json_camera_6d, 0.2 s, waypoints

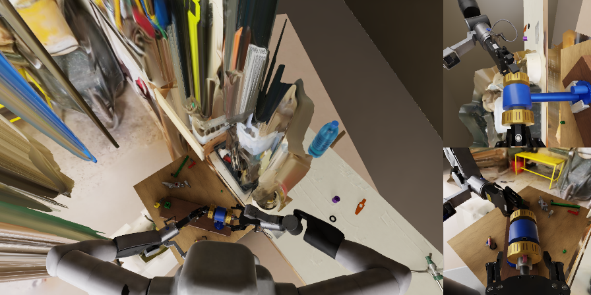R 44 294 1088, -85 3 53, 26 -85 47, 70. L -70 268 1106, 84 -47 27, -1 47 88, 24. Camera 1202, 1 -47 -88
{"right": {"position": [0.044, 0.294, 1.088], "rotation": [-0.462, -0.533, -0.709, 0.257, -0.846, 0.467], "gripper": 0.070}, "left": {"position": [-0.070, 0.268, 1.106], "rotation": [0.541, 0.744, -0.392, -0.015, 0.475, 0.880], "gripper": 0.024}}

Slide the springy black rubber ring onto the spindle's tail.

{"right": {"position": [0.056, 0.291, 1.081], "rotation": [-0.463, -0.531, -0.710, 0.260, -0.847, 0.464], "gripper": 0.070}, "left": {"position": [-0.070, 0.268, 1.106], "rotation": [0.541, 0.743, -0.393, -0.012, 0.475, 0.880], "gripper": 0.000}}
